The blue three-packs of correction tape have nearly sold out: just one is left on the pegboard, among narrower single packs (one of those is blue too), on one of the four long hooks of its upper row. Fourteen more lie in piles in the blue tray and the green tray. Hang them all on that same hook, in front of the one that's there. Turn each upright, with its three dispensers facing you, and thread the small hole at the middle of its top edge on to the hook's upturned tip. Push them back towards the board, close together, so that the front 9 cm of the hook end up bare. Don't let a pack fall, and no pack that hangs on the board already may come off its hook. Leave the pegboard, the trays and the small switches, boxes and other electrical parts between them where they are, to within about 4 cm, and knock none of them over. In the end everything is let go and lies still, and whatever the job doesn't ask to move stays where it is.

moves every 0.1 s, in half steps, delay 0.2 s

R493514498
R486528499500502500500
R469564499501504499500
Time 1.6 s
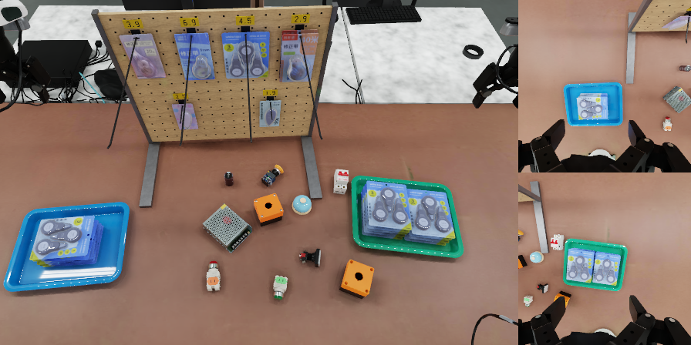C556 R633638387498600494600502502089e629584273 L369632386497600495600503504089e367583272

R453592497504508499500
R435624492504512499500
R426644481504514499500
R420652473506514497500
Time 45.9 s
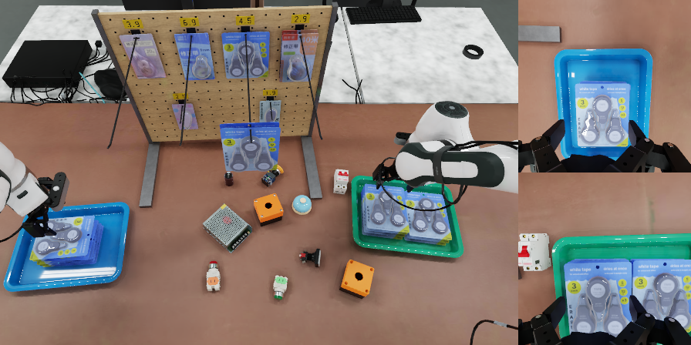C556 R603724383500600499599500487089e624589288 L362706350501600500508500400089e363581245

R497578511
R498560515
R498542515
R498526515
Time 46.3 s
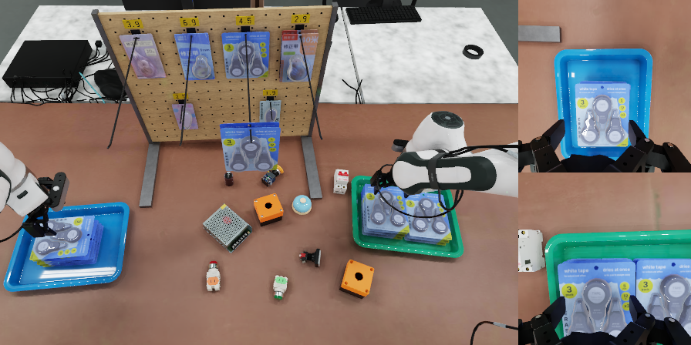C556 R603731382499600500599501487089e623591291 L362706350501600500508500400089e363581245

R499516517
R499514517501498499460
R499514517501498499460
R501514516500498497460
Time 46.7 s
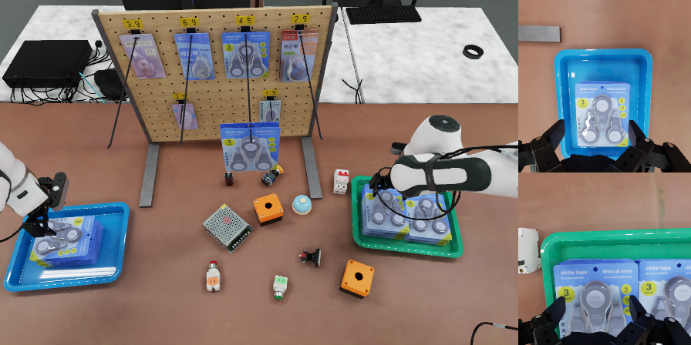C556 R603733382499600499599501487089e623592293 L362706350501600500508500400089e363581245

R501514513500498497460
R501510510500498497460
R503506506500498497460
R503506500500500497460
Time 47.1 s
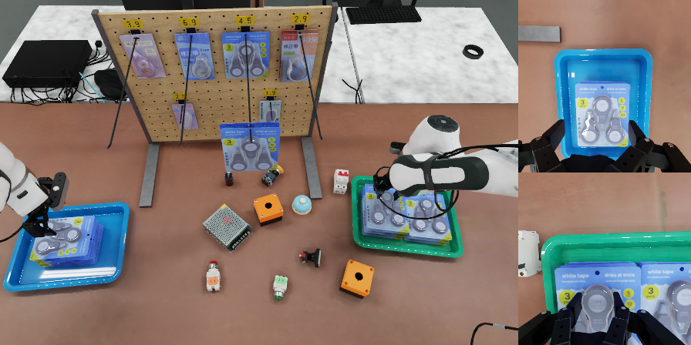C556 R602734383499600500599501487047e623593294 L362706350501600500508500400089e363581245

R504506499500500497460
R503506497499500499460
R503506497
R503506497
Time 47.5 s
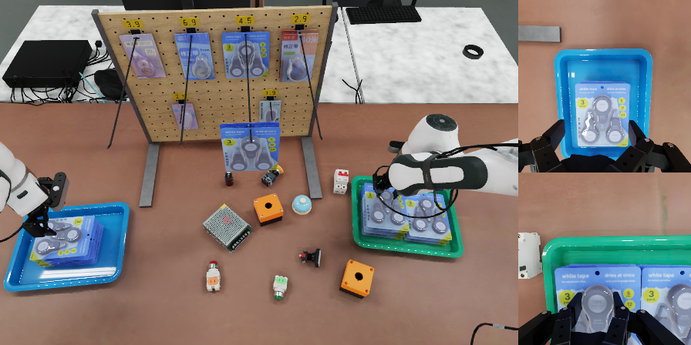C556 R602734384499600500599501488047e623593294 L362706350501600500508500400089e363581245

R503506497
R503506497
R503506497
R503506497
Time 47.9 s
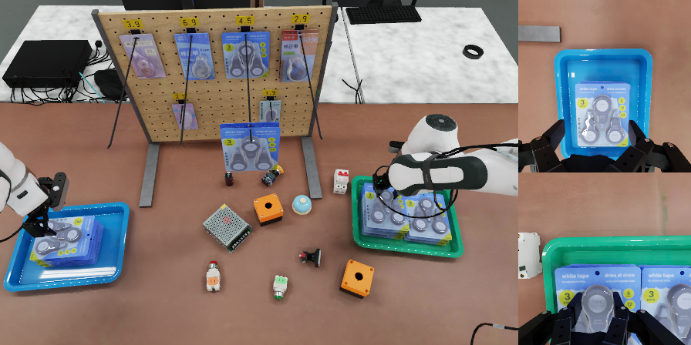C556 R602734384499600500599501488047e623593295 L362706350501600500508500400089e363581245

R503490497
R503476497
R502448496
R500420494
R479400486507500499490
R461384476516500499490
R424374450528498498490
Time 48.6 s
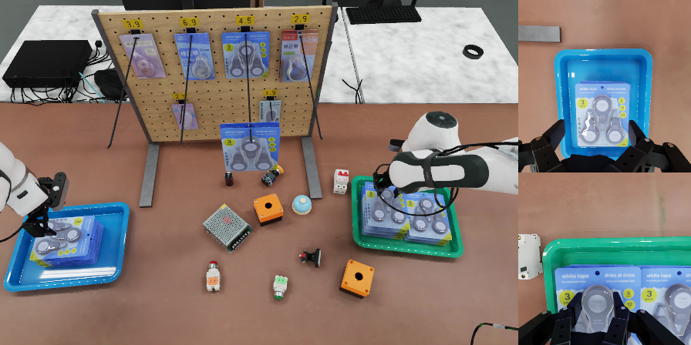C556 R602732385500600500599500488047e623592293 L362706350501600500508500400089e363581245

R400370426538496497490
R381368411547496498490
R375368400551494499490
R381370400552496498490
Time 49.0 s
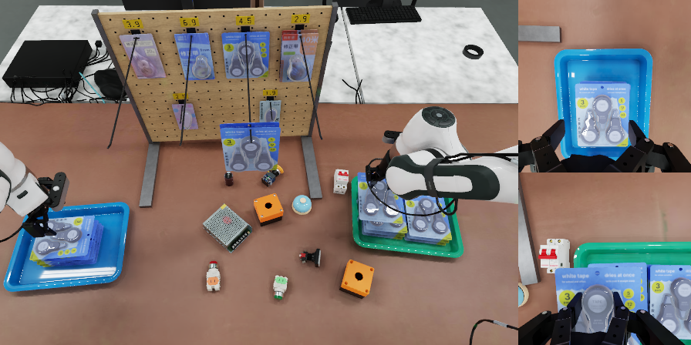C556 R590719384501599513599501489047e622587282 L362706350501600500508500400089e363581245

R389372403552496498490
R393374411554496499490
R397374418554496499490
R403374424555498498490
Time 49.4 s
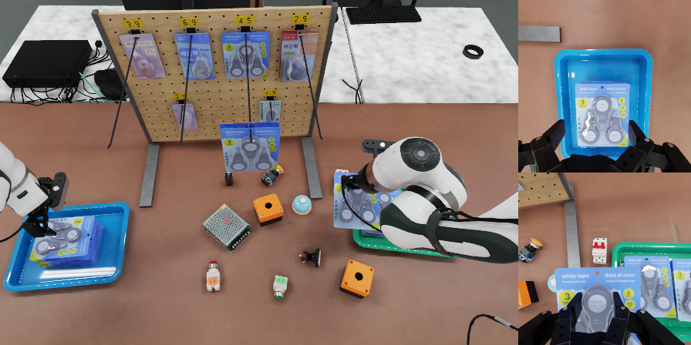C556 R567703372500593538600503493047e619582262 L362706350501600500508500400089e363581245

R408374430555500495490
R411374435557500494490
R412374440558500495490e467538346
R412370445560502494490e464546351
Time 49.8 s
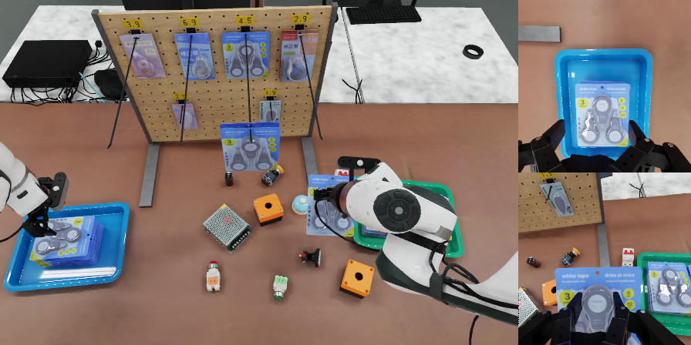C556 R545688361497581559600505498047e616583244 L362706350501600500508500400089e363581245

R409366451561502493490
R404362455563502494490
R401362455563502494490
R401362455564504496490
